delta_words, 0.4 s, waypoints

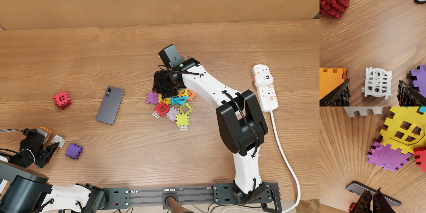R -24 834 361, -50 86 4, 27 20 -94, 0. L -416 848 157, 31 74 60, 87 3 -48, 46. Camera 908, -1 94 33, 100 1 0

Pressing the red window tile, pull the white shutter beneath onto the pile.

R right 9 near 18 tipnear 2 ccw 10 tipright 3 L right 149 up 16 away 46 tipaway 3 cw 5 tipright 1 open 1
